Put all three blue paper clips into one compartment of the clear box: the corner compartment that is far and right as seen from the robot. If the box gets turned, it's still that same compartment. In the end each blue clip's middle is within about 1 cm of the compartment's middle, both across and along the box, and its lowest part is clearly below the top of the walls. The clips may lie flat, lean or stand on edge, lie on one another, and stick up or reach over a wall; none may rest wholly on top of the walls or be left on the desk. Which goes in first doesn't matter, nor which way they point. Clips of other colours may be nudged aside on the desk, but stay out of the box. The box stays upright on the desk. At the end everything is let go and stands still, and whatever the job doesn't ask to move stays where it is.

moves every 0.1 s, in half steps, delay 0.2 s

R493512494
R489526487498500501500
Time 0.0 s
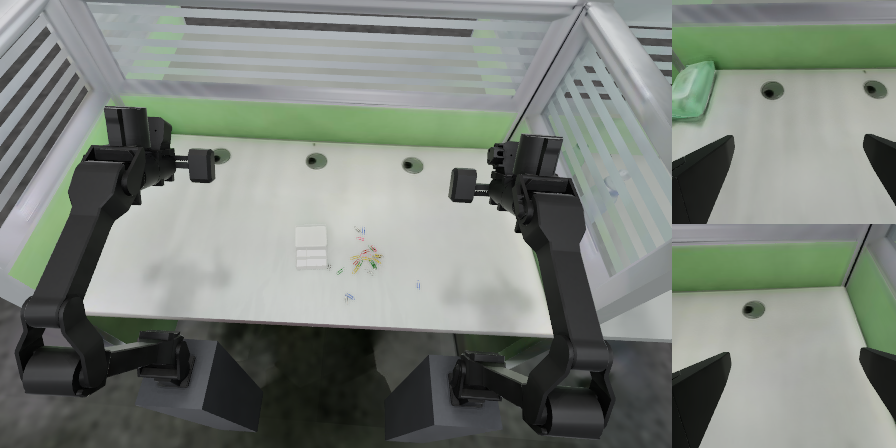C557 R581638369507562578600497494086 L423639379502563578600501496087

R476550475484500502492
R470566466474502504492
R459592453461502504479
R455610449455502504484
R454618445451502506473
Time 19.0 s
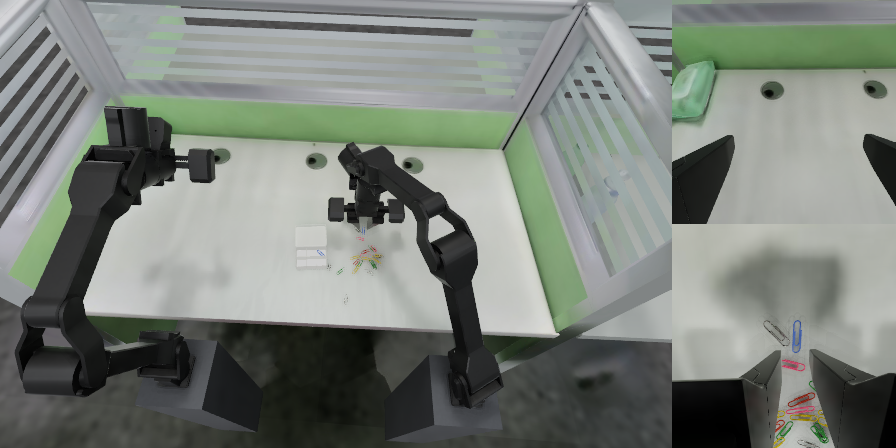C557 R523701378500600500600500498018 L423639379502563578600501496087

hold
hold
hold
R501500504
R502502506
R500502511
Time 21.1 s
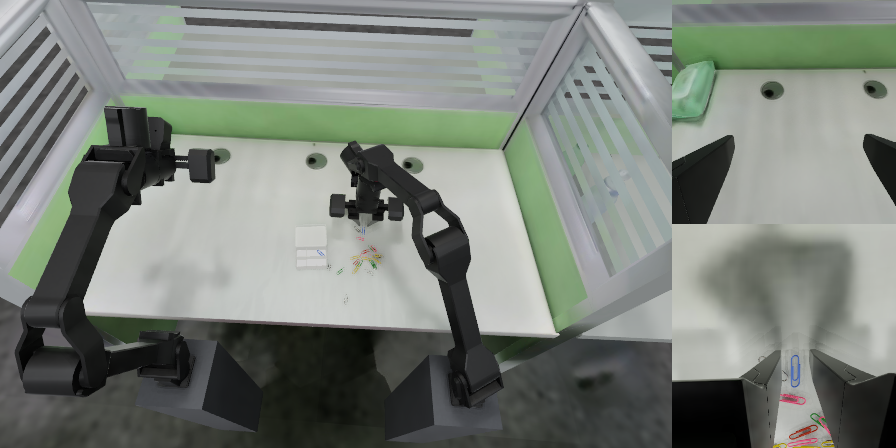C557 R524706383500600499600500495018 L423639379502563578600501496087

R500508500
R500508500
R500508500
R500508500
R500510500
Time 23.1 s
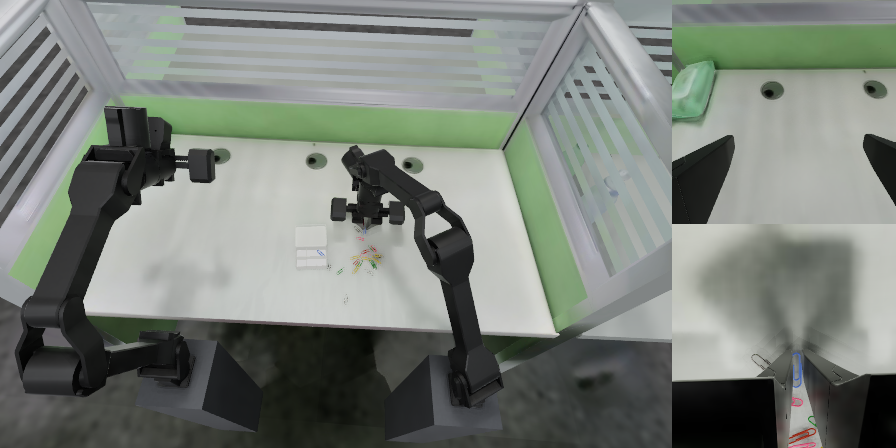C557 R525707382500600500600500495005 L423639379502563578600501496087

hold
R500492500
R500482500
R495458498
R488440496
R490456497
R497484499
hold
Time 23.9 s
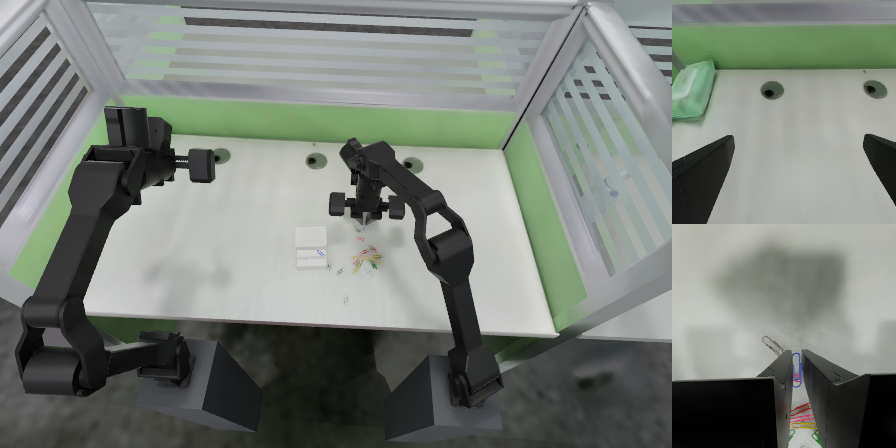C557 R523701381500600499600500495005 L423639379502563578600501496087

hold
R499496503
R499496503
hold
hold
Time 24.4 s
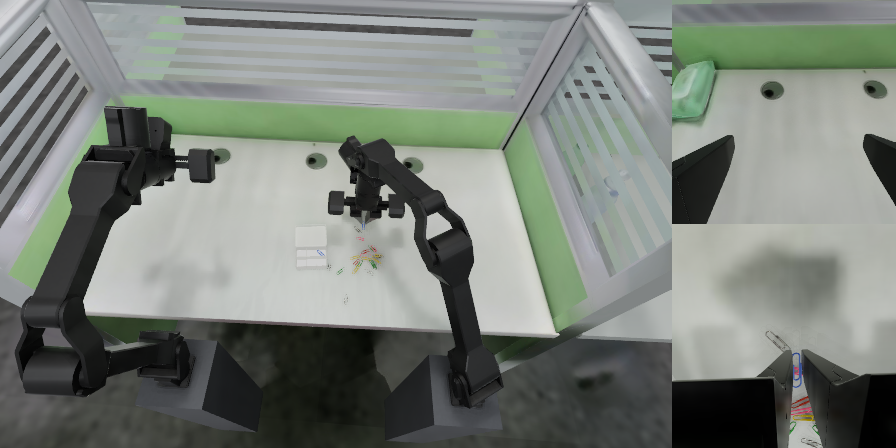C557 R523699381500600500600500495005 L423639379502563578600501496087

hold
R492494495503496501500
R485488489504492500500
R469484475511476502500
R457480465517462506500
R437478453524444508500
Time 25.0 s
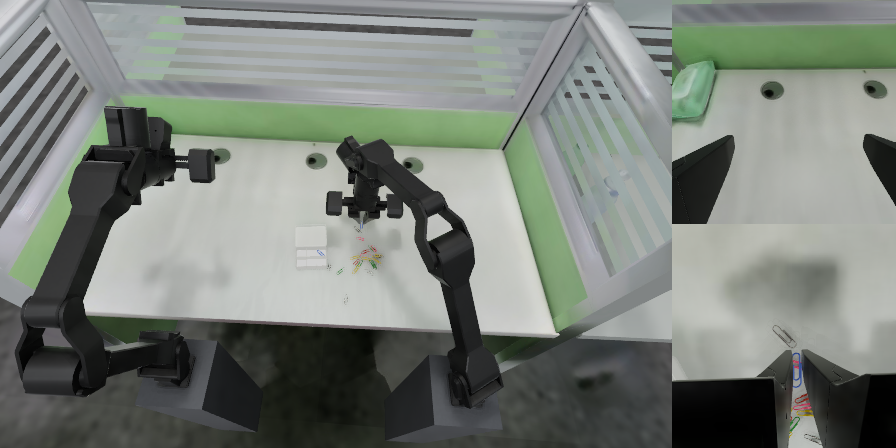C557 R521697379499600502600501499005 L423639379502563578600501496087

R426476445529434508500
R425484443529434508500
R431492447527440509500
R448504458522452507500
R457508465519462506500
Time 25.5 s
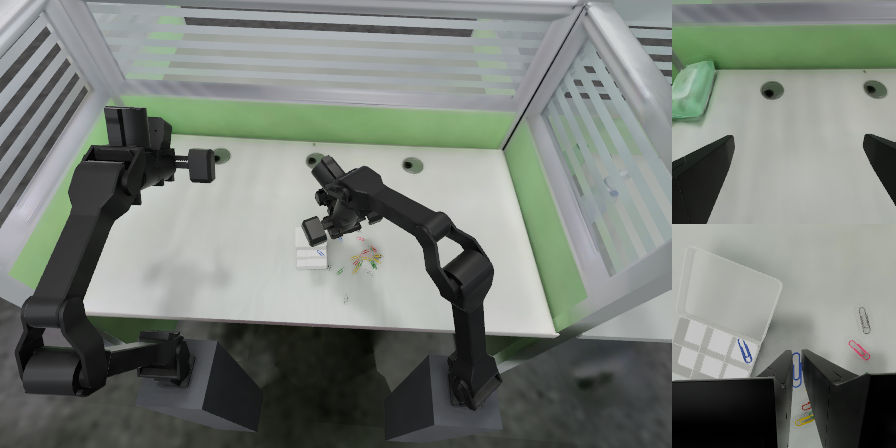C557 R504692366485597519588504548005 L423639379502563578600501496087

R473510478512476504500
R482508487507484502500
R493504494503492501500
hold
hold
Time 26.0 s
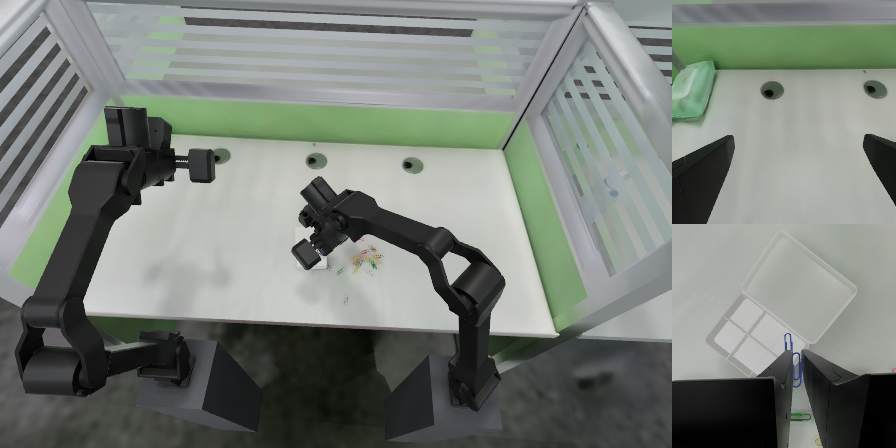C557 R496694360476594526573500568005 L423639379502563578600501496087

hold
hold
hold
hold
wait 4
R500500500500500500507
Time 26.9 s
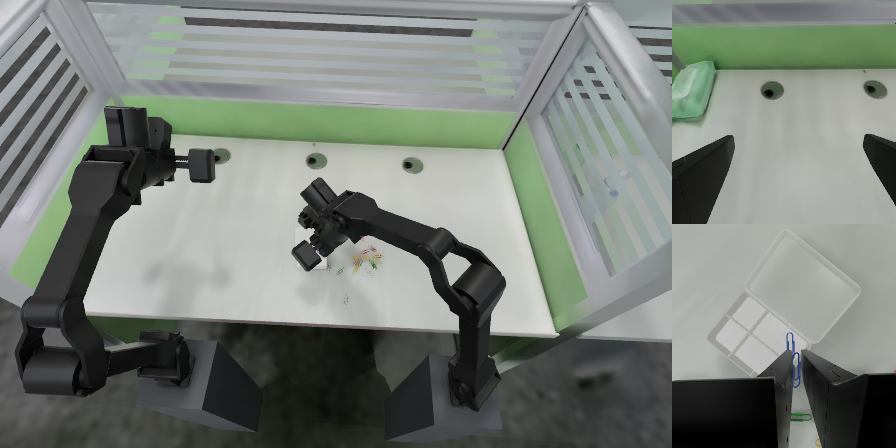C557 R496694360475593526572500569004 L423639379502563578600501496087

R500498500500500500506
R500500500500500500505
hold
hold
R495502504
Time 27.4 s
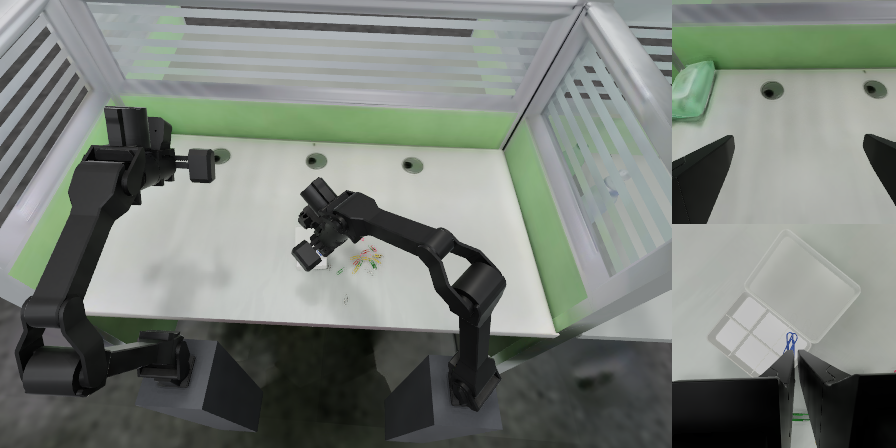C557 R496694360475593526572500569003 L423639379502563578600501496087

R500500500
R500500500
hold
hold
hold
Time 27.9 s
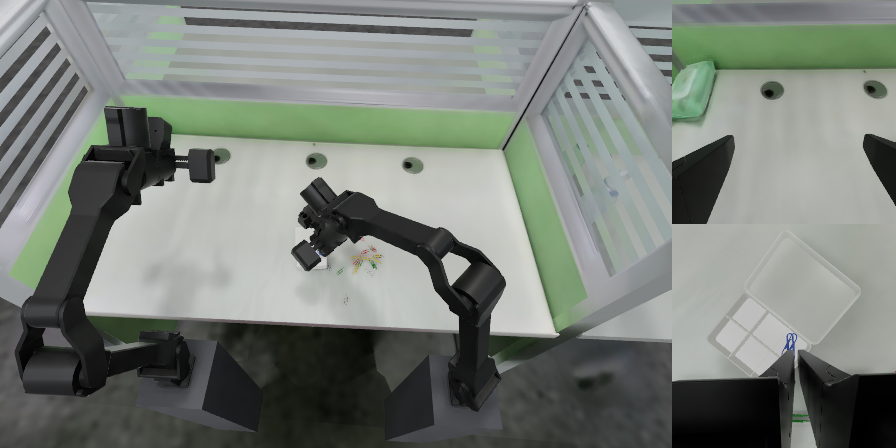C557 R496694360475593526572500569003 L423639379502563578600501496087

hold
R502488499500500500509
R502476499500500500509
R512454498500500500510
R522438496500500500505
R549428488500500500517
R570428482500500500513
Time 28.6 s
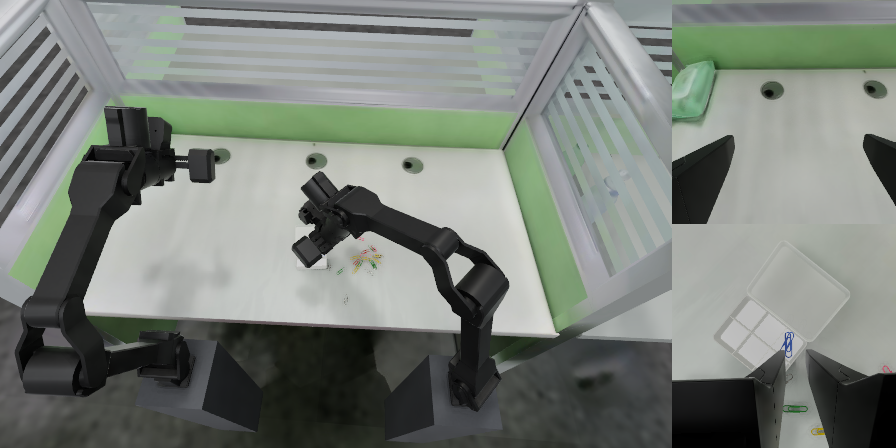C557 R497688360476593526572500569015 L423639379502563578600501496087

R590440479500500500519
R597452479500500500511
R594466477500500500512
R590472479
R572482481
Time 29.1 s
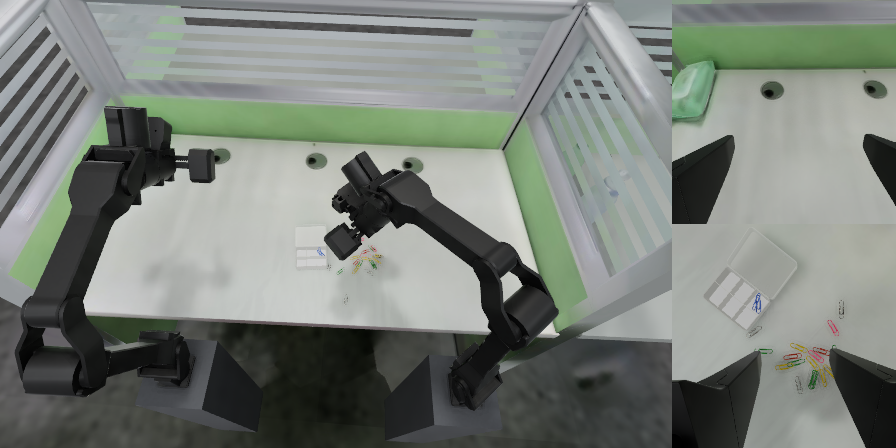C557 R516672355475593526572500569045 L423639379502563578600501496087

R558488484
R537494490
R526494495
R511498496
hold
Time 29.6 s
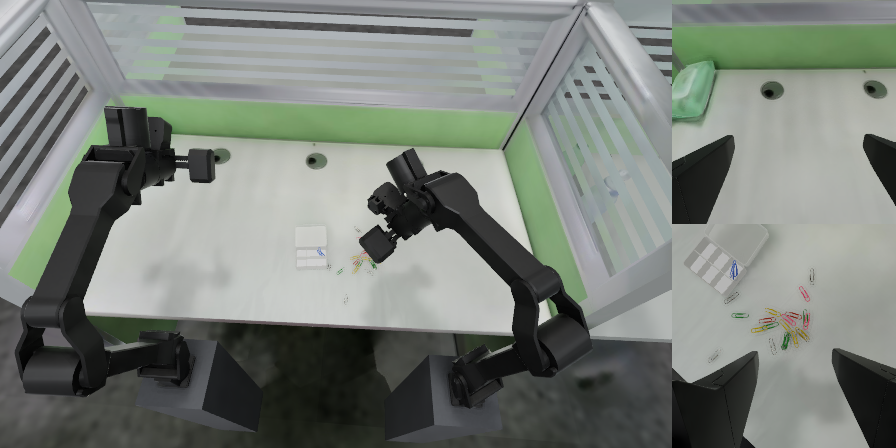C557 R531668352475593526573501569049 L423639379502563578600501496087

hold
hold
hold
hold
hold
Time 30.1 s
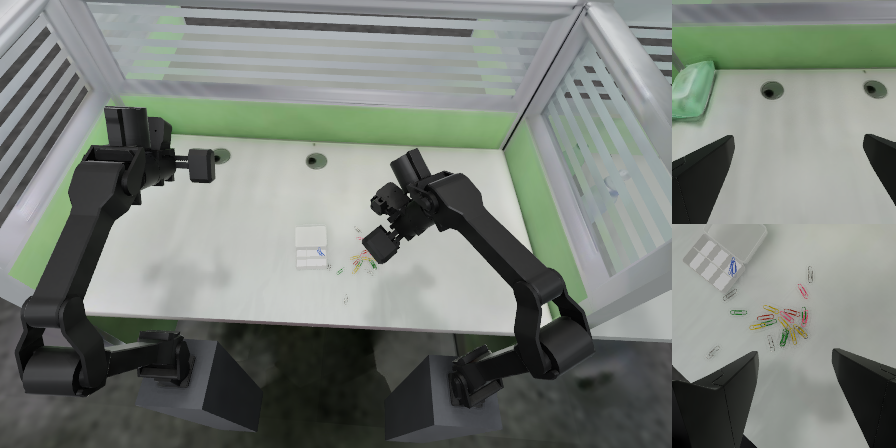C557 R532668351475593526572501569049 L423639379502563578600501496087

hold
hold
hold
hold
hold
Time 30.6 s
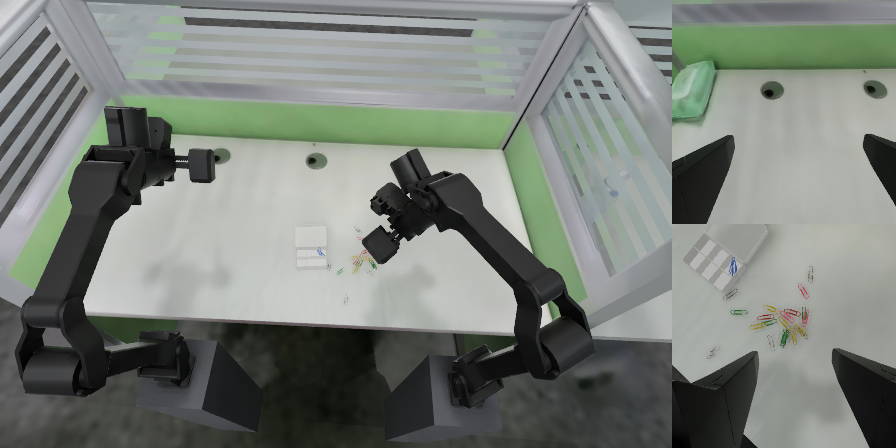C557 R532668351475593526572501569049 L423639379502563578600501496087

hold
hold
hold
hold
hold
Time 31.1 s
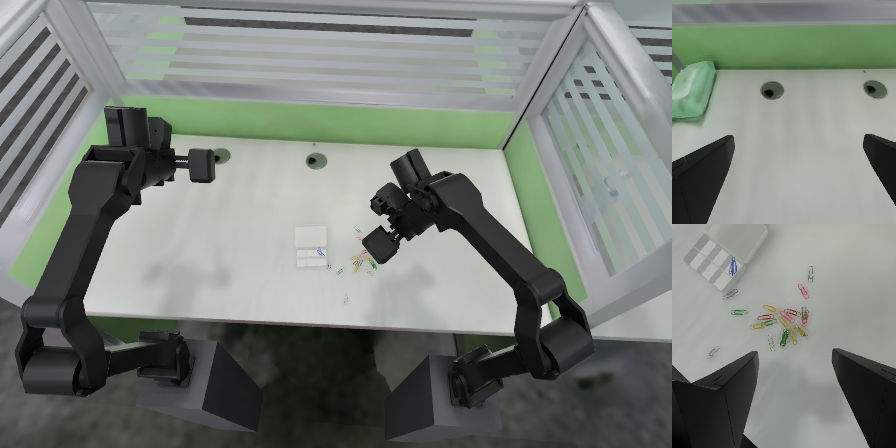C557 R532668351475593526572501569049 L423639379502563578600501496087

done
